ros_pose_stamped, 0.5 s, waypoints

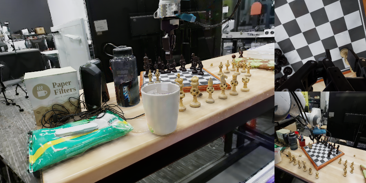R 565 44 137, 2 3 -100, -58 82 2, 36. Camera -72 584 266, 83 -46 -33, -51 -85 -9
pose: {position: {x: 0.5646, y: 0.0437, z: 0.1368}, orientation: {x: -0.303, y: 0.953, z: 0.013, w: 0.012}}
gripper: {position: 0.0356}

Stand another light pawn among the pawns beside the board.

pose: {position: {x: 0.5775, y: 0.0950, z: 0.1329}, orientation: {x: -0.297, y: 0.955, z: 0.000, w: 0.000}}
gripper: {position: 0.0349}
